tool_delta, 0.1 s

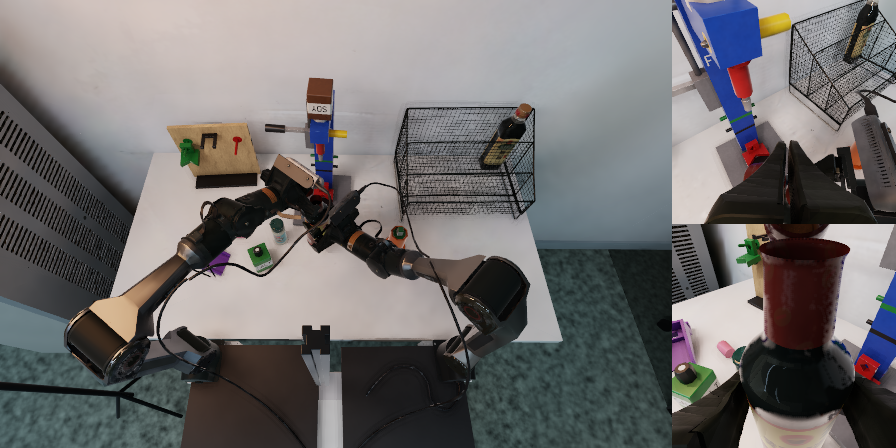R -33 792 424, -67 38 64, 69 -2 73, 62. L -44 655 437, 54 51 67, 77 1 -63, 0. Camera 965, 2 89 46, 100 -2 0

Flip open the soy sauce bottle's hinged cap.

R500500500500500500486 L502503498499501501500
